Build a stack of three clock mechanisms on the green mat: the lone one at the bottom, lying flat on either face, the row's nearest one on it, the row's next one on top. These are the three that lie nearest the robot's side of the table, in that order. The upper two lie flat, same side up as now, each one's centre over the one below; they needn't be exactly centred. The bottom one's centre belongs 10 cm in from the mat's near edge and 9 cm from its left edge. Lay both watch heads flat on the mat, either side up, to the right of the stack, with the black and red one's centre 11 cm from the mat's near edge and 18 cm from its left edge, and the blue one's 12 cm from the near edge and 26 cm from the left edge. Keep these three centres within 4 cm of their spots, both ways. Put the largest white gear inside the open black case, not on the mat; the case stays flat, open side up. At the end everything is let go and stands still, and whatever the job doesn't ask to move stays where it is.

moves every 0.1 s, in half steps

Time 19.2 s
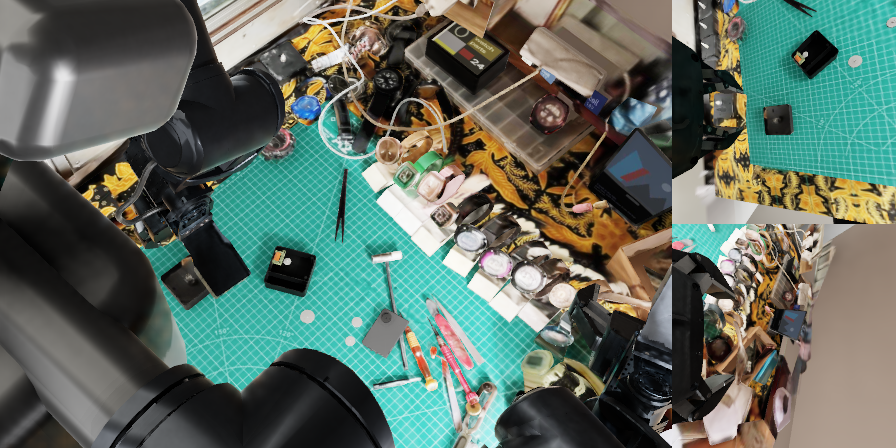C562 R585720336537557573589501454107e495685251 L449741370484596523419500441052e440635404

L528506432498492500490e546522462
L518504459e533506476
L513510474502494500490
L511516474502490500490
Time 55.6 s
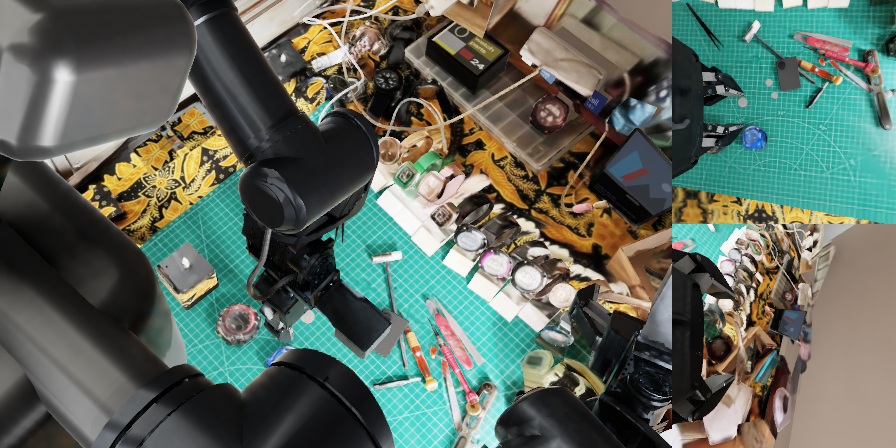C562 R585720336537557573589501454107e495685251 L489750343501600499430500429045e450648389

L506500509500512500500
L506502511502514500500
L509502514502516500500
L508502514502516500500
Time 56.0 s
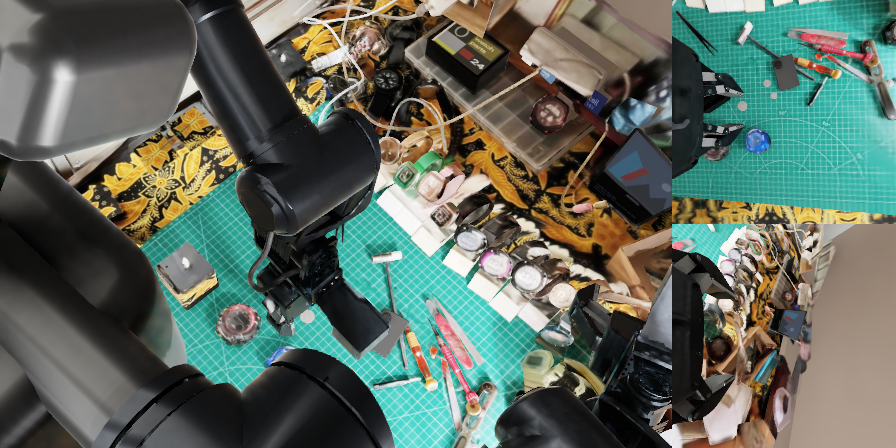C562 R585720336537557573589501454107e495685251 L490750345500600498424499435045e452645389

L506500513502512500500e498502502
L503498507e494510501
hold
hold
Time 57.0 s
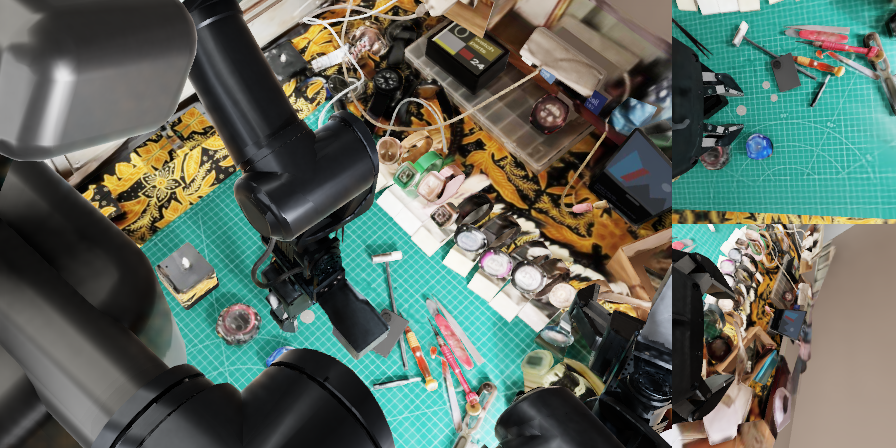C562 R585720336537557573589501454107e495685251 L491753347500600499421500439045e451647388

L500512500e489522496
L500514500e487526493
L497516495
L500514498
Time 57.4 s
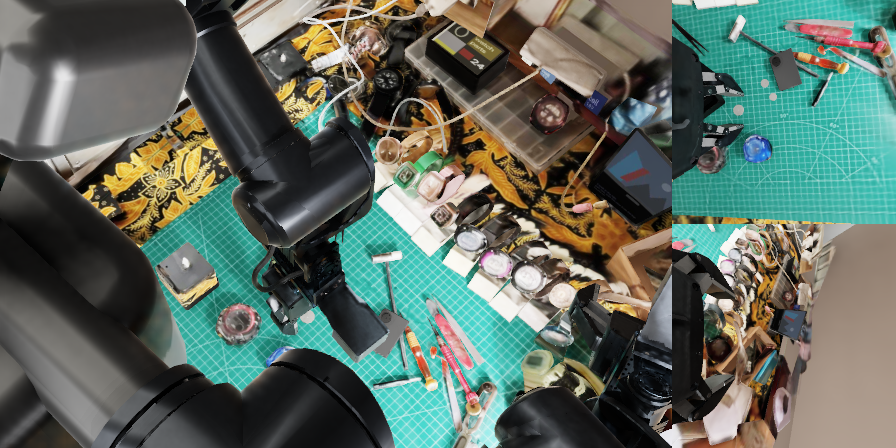C562 R585720336537557573589501454107e495685251 L491755347500600499421500439045e450650388

L502508500500500500460
L498504500500500500460
L500502500502500500468
L502502502502500498484
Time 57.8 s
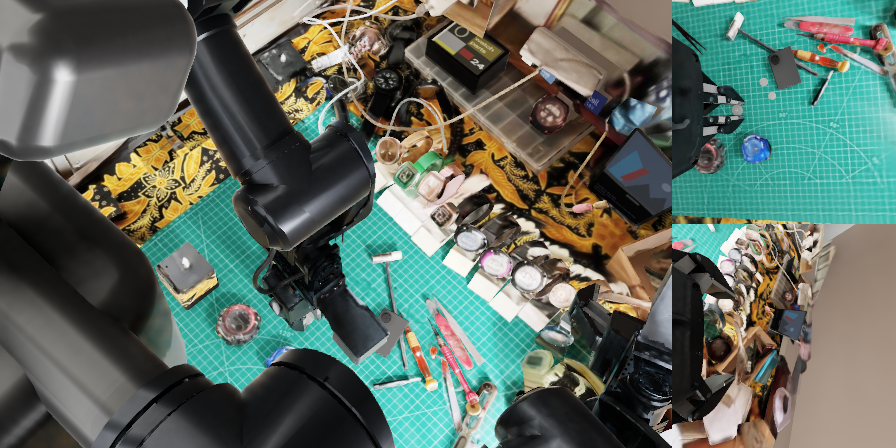C562 R585720336537557573589501454107e495685251 L490756346500600499421499439017e450650387

L502500502500500498484
L502500502500500500484
hold
hold
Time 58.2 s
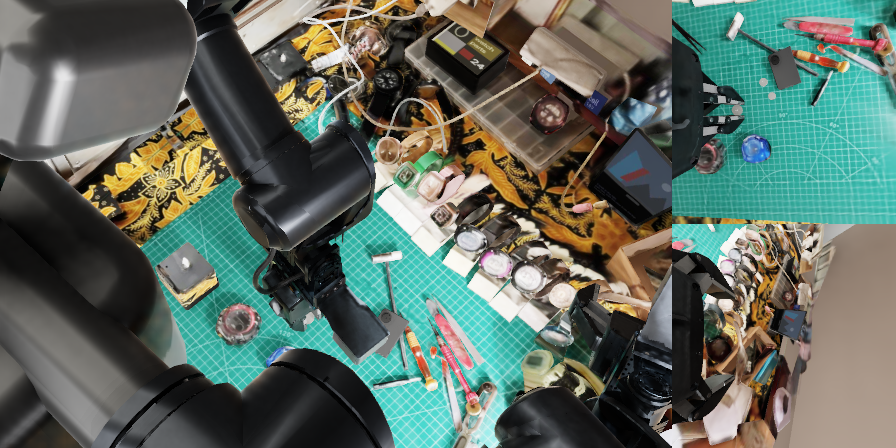C562 R585720336537557573589501454107e495685251 L491756346500600499421499439017e450650387

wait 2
L499480504500494500490
L499458504500488500490
L502452509500476498490
L504458513498466498490
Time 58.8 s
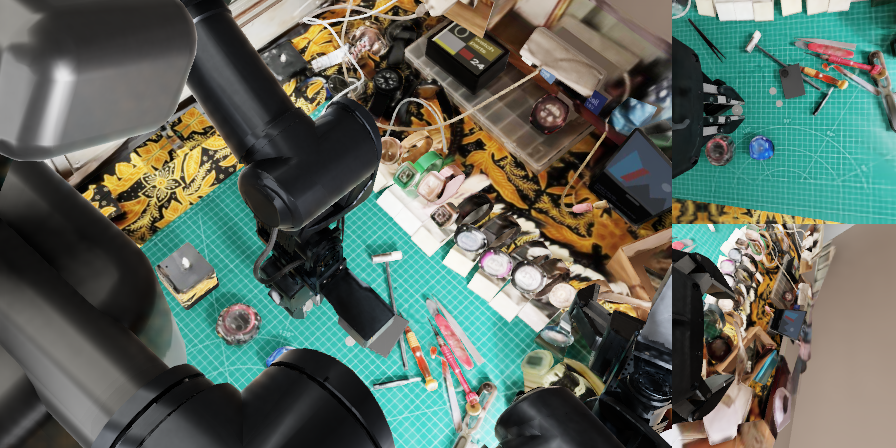C562 R585720336537557573589501454107e495685251 L490749349500600501429501430017e447651390

L495476524496462499490
L495488534498462500490
L492498543498460500490e471498525
L494500542498462500490e476486528
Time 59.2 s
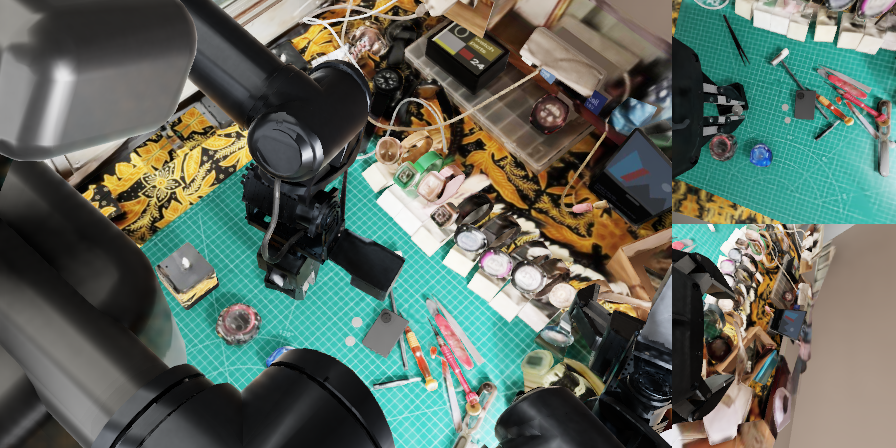C562 R585720336537557573589501454107e495685251 L489746355500600499450499413017e440654393

L498500542502478500490
L497506528500482500490
L498508522500478500490
L495512524500478500490
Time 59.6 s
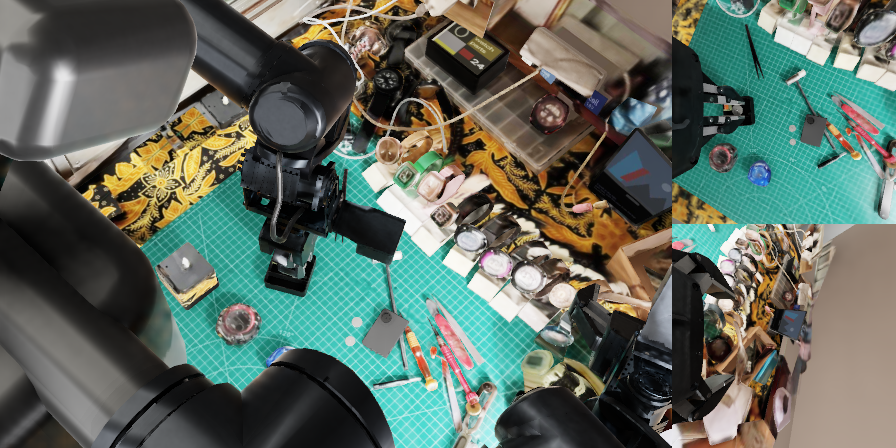C562 R585720336537557573589501454107e495685251 L488747361500600500464500407017e437653396

L497508514498484500490e492492511
L496510507498490500490e500490508
L500512510502494500490
L499514504
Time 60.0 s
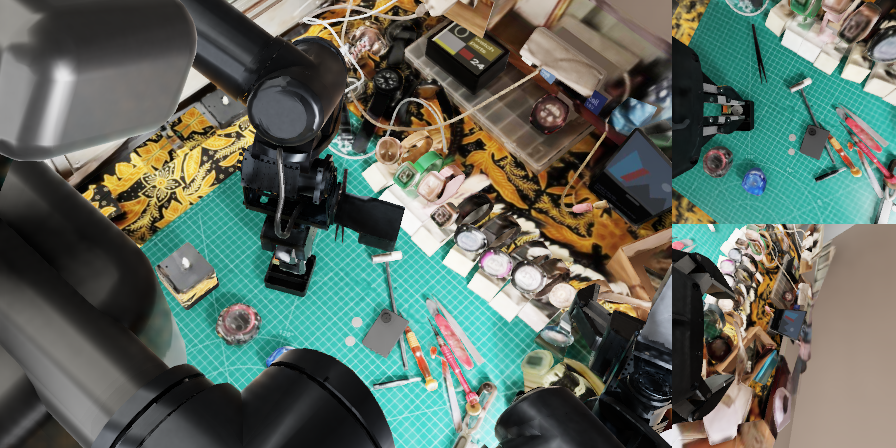C562 R585720336537557573589501454107e495685251 L488750363500600500471500404017e436652397

L500514498500496500490
L498516498500496500490
L498510498
L498504498
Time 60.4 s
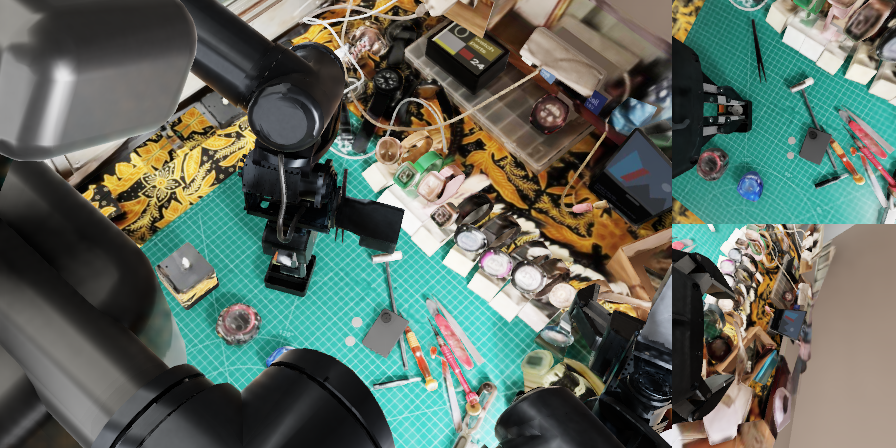C562 R585720336537557573589501454107e495685251 L488752363500600500473500404017e436653396

hold
hold
L498500498500500500514
L498500498500500500510
L498500498500500500508
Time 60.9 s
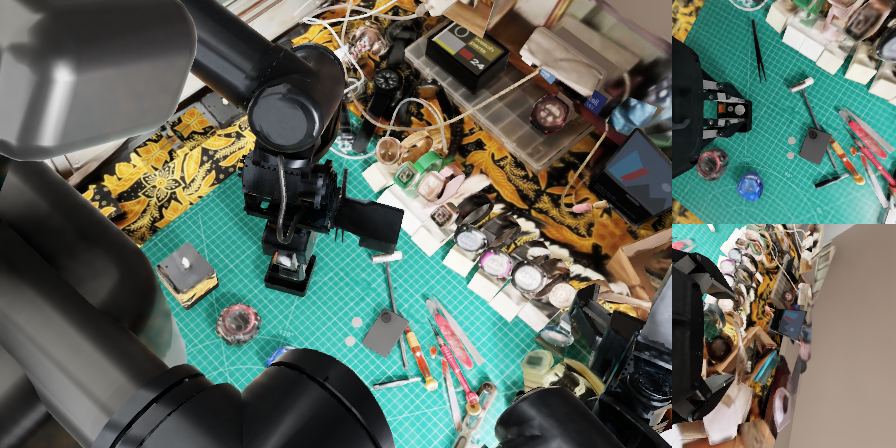C562 R585720336537557573589501454107e495685251 L488752363500600500473500404026e436654396

hold
hold
hold
L500478498498500500517
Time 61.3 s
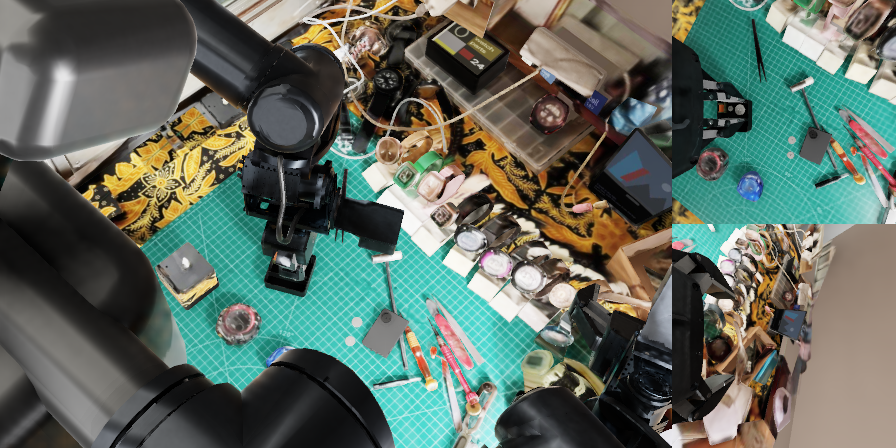C562 R585720336537557573589501454107e495685251 L487751363500600500473500404029e436653396

L500456498498500500517
L506434503500500498529
L506424503500500498520
L507432505500500498512
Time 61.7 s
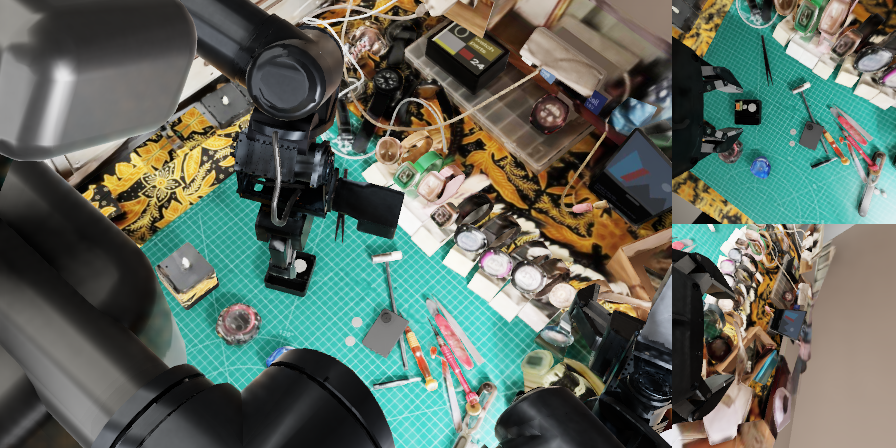C562 R585720336537557573589501454107e495685251 L487739362500600499473499404058e435649400

L507440505e508456522
L505466505e507466516
L504488511
hold
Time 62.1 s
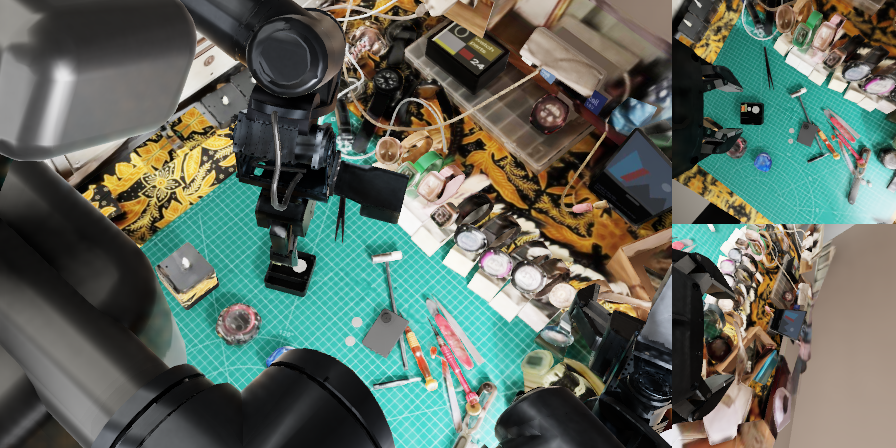C562 R585720336537557573589501454107e495685251 L488733363500600499473500404059e435645402

hold
hold
hold
hold
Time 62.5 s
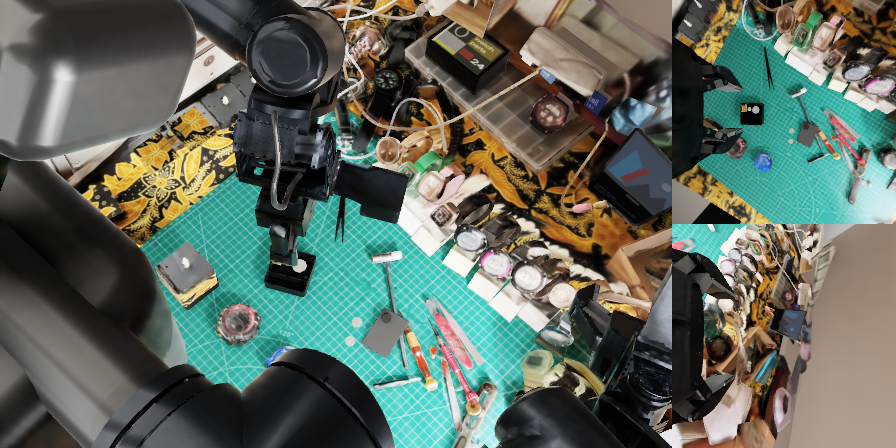C562 R585720336537557573589501454107e495685251 L488733363500600500473500404059e435644402

hold
hold
hold
hold
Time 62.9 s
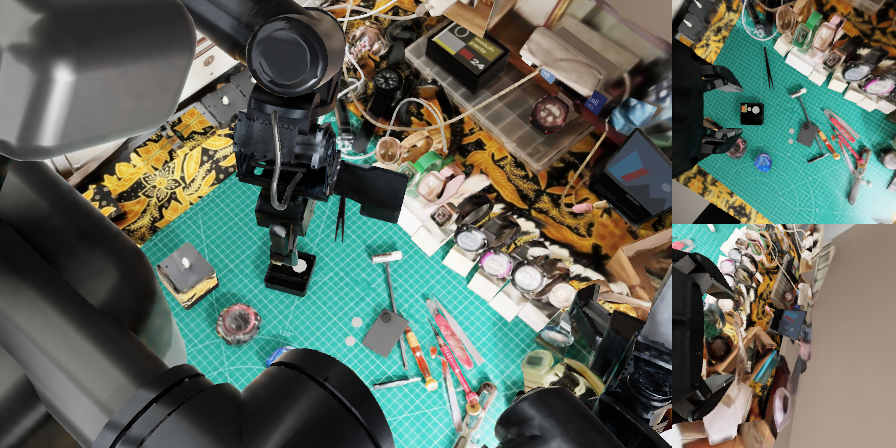C562 R585720336537557573589501454107e495685251 L488733363501600500473500404059e435644402

hold
hold
hold
hold
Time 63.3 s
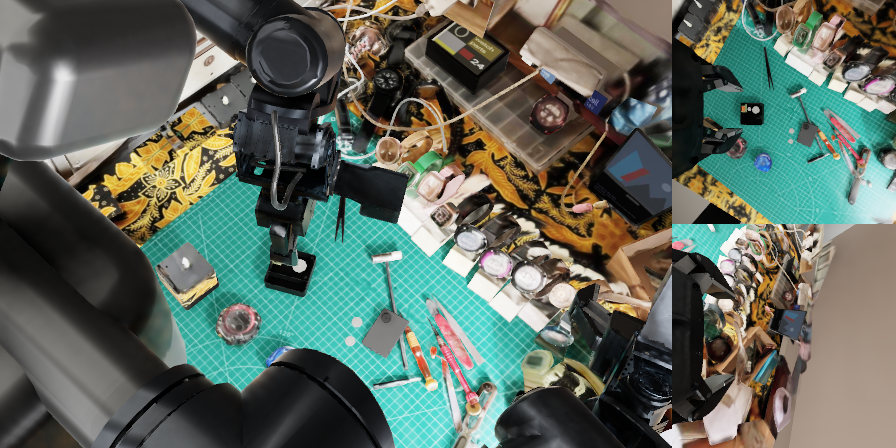C562 R585720336537557573589501454107e495685251 L488733363501600500473500404059e435644402

done
